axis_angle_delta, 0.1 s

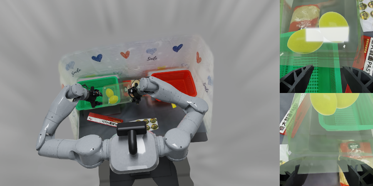R 388 7 174, 14 46 -87, 99 -1 15, 50. L 388 230 172, 17 -45 -88, -99 -7 -16, 50. Camera -109 -36 1195, 46 -1 -89, -7 -100 -2

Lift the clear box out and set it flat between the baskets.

right position: -2.9 -6.2 -0.8; rotation: -0.34 -0.09 -0.94 1.2; gripper: 5.0
left position: -3.1 -5.9 -0.5; rotation: 0.01 0.01 -1.00 1.4; gripper: 5.0
